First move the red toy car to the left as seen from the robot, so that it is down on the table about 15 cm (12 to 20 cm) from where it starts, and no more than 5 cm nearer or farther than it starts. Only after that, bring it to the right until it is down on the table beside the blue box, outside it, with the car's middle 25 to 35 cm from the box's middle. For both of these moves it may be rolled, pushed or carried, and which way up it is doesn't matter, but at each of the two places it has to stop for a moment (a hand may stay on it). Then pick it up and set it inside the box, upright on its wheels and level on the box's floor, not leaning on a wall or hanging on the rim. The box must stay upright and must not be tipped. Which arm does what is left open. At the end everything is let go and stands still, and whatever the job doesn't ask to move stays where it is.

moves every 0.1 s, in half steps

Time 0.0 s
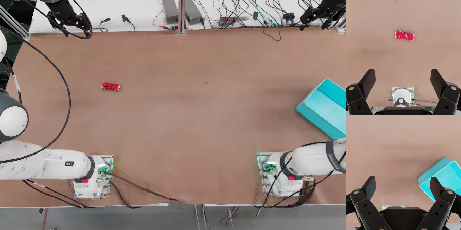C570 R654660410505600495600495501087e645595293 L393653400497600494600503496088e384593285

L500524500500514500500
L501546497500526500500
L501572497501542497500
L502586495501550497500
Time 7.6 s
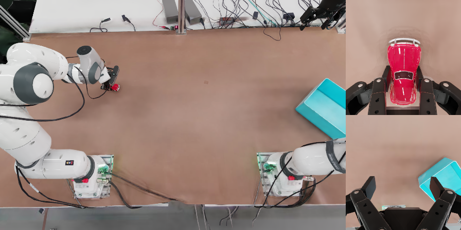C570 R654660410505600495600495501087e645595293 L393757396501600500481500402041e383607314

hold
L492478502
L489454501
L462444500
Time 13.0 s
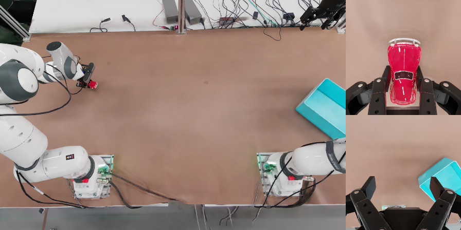C570 R654660410505600495600495501087e645595293 L359752398499600499481499402041e373606312

L621456465501486497490
L616470459501484497490
L610478457499482498490
L603478461501482497490
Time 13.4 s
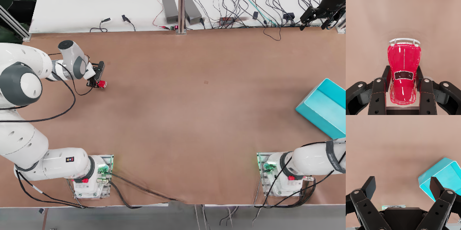C570 R654660410505600495600495501087e645595293 L375750396499600499487499401041e378604310

L604478462502482499490
L605476464502482499490
L601476466502482499490
L601476466503482501490
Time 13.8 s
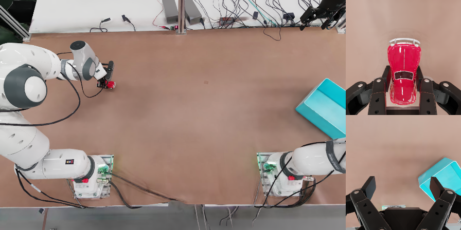C570 R654660410505600495600495501087e645595293 L390750395500600498495498400041e383604309

L600476464503482501490
L596476464503482501490
L596476464504482500490
L596476464504482500490
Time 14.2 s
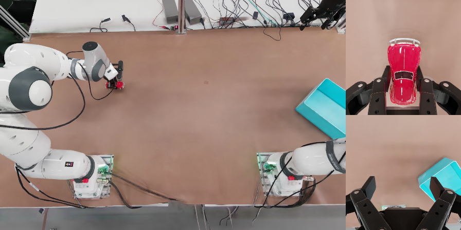C570 R654660410505600495600495501087e645595293 L404750393500600498503498400041e387604309

L592476466504482500490
L595478467503482501490
L596478470502482499490
L594478474502484499490
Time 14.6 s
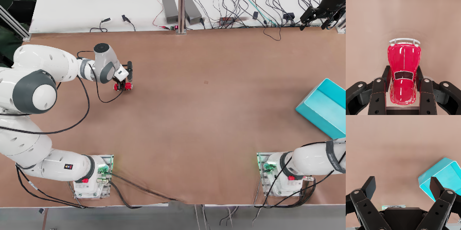C570 R654660410505600495600495501087e645595293 L418750391500600499511499401041e391604308

L597478477502482499490
L597480477503482501490
L595484477501482502490
L597488477500482500490
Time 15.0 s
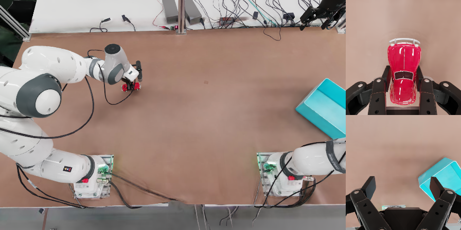C570 R654660410505600495600495501087e645595293 L432748389500600500519500402041e396604307

L600492477498482501490
L594496480498484501490
L597496481498484501490
L600498482498482501490
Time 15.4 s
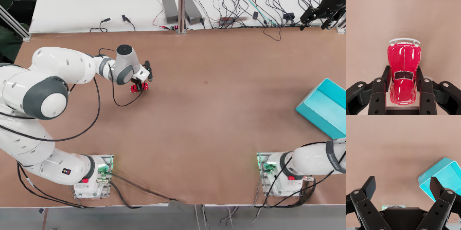C570 R654660410505600495600495501087e645595293 L445747387500600500526500403041e400605308

L598496483498482501490
L600496482500482500490
L602496481500482500490
L597496481498484501490
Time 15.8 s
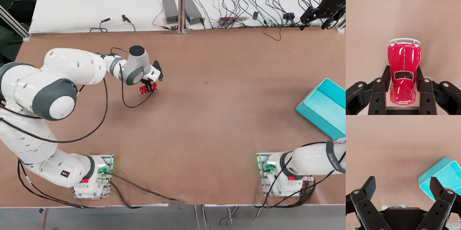C570 R654660410505600495600495501087e645595293 L459748386500600501534501406041e405608309

L599496480498484501490
L602496481498482501490
L600496482498482501490
L602496481498482501490
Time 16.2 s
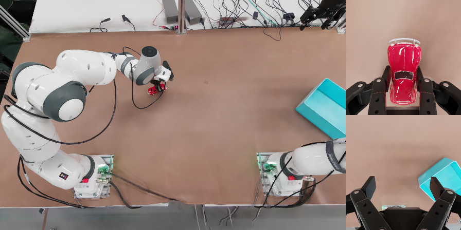C570 R654660410505600495600495501087e645595293 L473748384500600500541500409041e411611310

L603496480498482501490
L600496482500484500490
L600496482500484500490
L602496481498482501490
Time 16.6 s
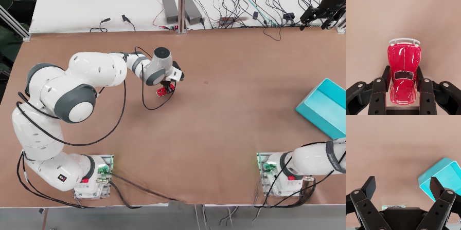C570 R654660410505600495600495501087e645595293 L487748383500600500548500412041e417615312

L595496482498482501490
L599496485498488501490
L601496484500492500490
L584496487
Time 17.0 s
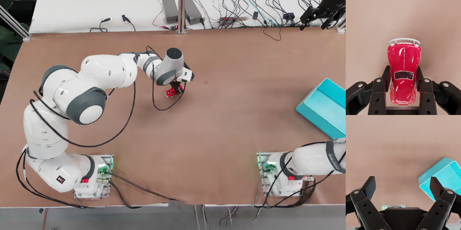C570 R654660410505600495600495501087e645595293 L500748381500600500552500415041e423620313

L585502484
L583506483
L566504485
L559514485
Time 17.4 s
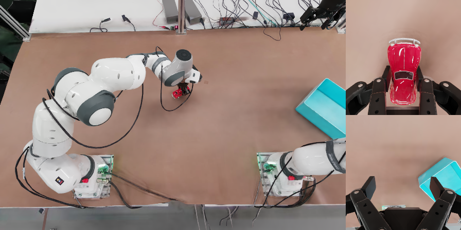C570 R654660410505600495600495501087e645595293 L510750380500600500552500415041e428626314

L551520487
L541518488
L532522487
L525520488
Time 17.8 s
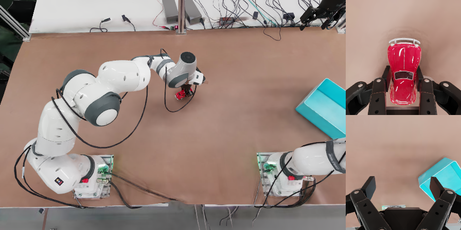C570 R654660410505600495600495501087e645595293 L514754380500600500552500415041e431630315

L518518487
L516514488
L516510488
L516506488
